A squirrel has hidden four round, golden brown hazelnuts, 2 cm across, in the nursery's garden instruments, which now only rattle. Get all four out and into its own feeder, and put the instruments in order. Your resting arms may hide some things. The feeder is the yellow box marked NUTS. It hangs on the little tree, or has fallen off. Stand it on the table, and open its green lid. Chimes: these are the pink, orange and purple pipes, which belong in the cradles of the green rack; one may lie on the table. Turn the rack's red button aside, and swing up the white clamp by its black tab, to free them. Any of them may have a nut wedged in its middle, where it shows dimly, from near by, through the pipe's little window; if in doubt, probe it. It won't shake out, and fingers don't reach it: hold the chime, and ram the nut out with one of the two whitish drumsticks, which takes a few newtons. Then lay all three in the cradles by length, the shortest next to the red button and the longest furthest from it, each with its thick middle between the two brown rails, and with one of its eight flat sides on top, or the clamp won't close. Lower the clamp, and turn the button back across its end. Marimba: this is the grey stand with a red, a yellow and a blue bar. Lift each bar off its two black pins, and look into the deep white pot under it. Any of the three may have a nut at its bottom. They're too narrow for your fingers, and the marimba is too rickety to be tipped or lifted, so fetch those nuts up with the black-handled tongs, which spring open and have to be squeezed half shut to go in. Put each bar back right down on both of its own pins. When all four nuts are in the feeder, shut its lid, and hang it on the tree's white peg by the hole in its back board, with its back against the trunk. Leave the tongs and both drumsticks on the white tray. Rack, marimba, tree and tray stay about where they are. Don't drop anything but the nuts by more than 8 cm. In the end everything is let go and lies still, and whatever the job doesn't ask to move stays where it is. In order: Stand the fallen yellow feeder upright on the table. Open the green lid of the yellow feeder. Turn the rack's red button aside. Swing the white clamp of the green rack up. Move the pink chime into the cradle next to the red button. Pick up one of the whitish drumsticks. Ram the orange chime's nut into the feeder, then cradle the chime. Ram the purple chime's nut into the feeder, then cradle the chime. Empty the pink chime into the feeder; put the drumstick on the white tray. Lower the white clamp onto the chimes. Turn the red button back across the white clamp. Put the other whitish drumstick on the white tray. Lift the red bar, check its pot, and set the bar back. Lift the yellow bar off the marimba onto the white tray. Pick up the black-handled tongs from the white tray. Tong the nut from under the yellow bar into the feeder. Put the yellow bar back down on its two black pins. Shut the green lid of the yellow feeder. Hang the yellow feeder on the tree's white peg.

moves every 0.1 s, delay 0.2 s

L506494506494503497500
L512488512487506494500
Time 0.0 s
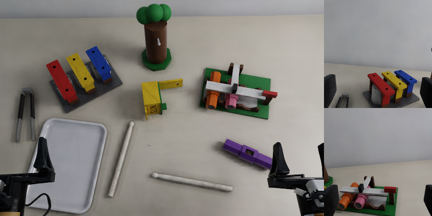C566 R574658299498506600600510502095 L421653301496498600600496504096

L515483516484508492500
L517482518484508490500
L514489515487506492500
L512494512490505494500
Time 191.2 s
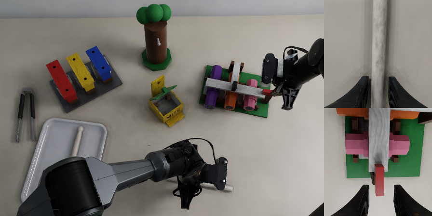C566 R579690351487598516521487597026 L519714289513599498482500402013

L500500500500500500488
L500500500500500500488
L499485501
L499470501
L487467503500493500490
L476469505500486500490
L466481507500479500490
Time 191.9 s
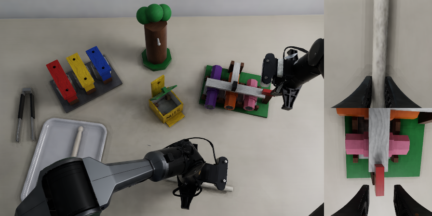C566 R579690351487598516521487597026 L518707289514599498485500401013

L458492509499476501490
L457497510500475500490
L459497511501475499490
L461496512502475499490
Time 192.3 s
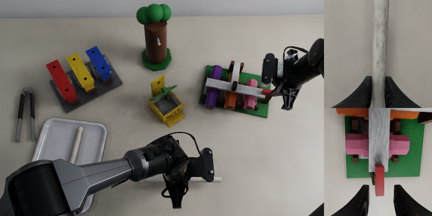C566 R579690351487598516521487597026 L505705290512599500511498401013

L461495512502475499490
L461495512501475499490
L460496512501475499490
L460497511501476499490
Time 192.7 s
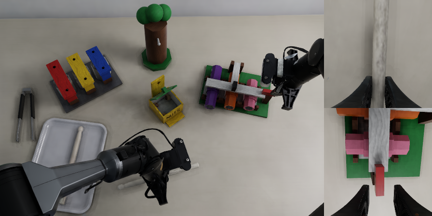C566 R579690351487598516521487597026 L492704293511599503538499408013

L460497511502476500490
L460496511502476500490
L459496511502475500490
L459497510501475499490
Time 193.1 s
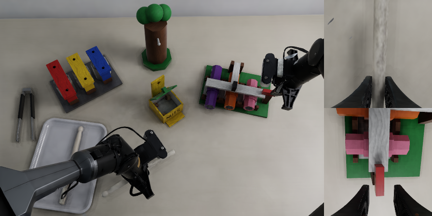C566 R579690351487598516521487597026 L478704295509599507562500422013

L459497510501475499490
L459497510502476500490
L459497510502476500490
L459497510502476500490
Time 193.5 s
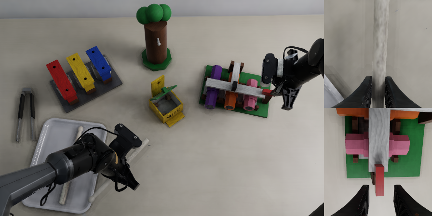C566 R579690351487598516521487597026 L465704297507599509582500443013

L458497510501476500490
L458497510501476500490
L460497509501477500490
L471498506501484501490
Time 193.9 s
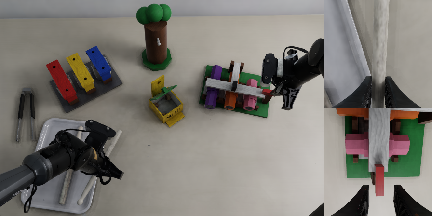C566 R579690351487598516521487597026 L451703300504599511595499468013

L478505504501488501490
L483511503501491501490
L485513504501492500490
L488512504501494500490
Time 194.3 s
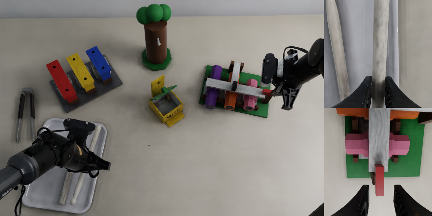C566 R579690351487598516521487597026 L445704301503599512598500481013

L492512503501497501490
L496511502
L497511502
L498510502
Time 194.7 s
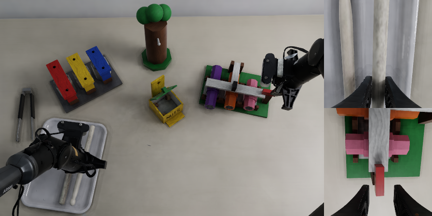C566 R579690351487598516521487597026 L443708302502599513599500486013

L498510501
L498510501
L498508501
L498505501
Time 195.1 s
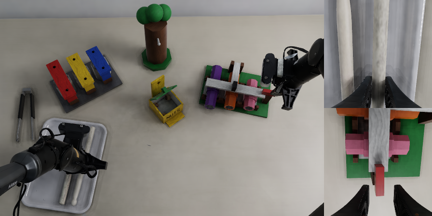C566 R579690351487598516521487597026 L443711302502599513599500486013

L498502501
L498501501
L498501501
hold
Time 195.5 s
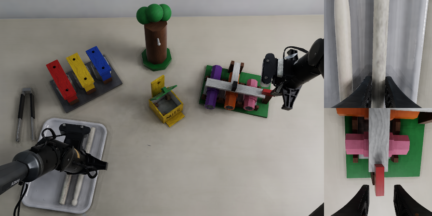C566 R579690351487598516521487597026 L442712302502599513599500486013

hold
hold
hold
R501495493502507503500 L500500500500500500514
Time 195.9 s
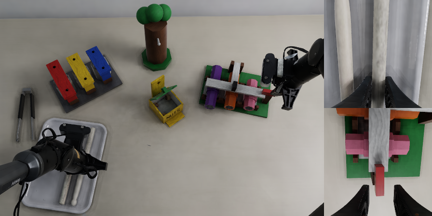C566 R579690351487598516521487597026 L442712302501599513599501485013

R501490487504515505500 L500500500500500500514
R501487484506520507500 L500485498500500500511
R500485486507522508500 L500470496
R500489493506517506500 L499471496
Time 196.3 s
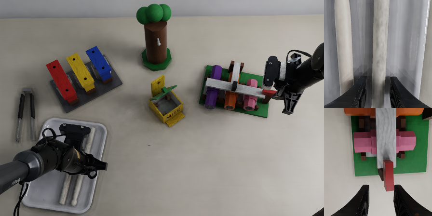C566 R580687345486597520535486593026 L442711302501599514599501485026

R500489493506516506500 L495472508501496500500
R500489492506517506500 L492473520503492500500
R500489493506515506500 L492474524504491500500
R500489494505515506500 L490477528504489501508
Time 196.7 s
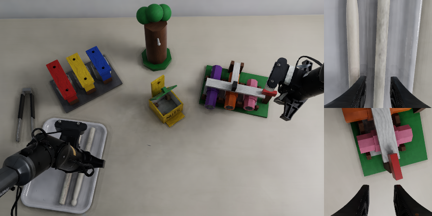C566 R580684341485595526549484586026 L441703304501599514599501489026

R501489493505515506500 L488481532505488501508
R501489492506516506500 L487482537505487501500
R501489492506517506500 L487484538505486502500
R501489492506517506500 L486484538505486502500
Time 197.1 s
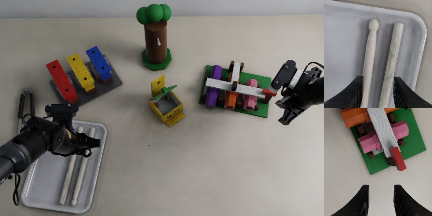C566 R580681337484593532563484576026 L438697315498598521600501502033

R501489493506517506500 L486484538505486502500
R501488492506517506500 L486484538505485501510
R501488492506517506500 L486484538504485501510
R502488492506517506500 L486484537504485501506
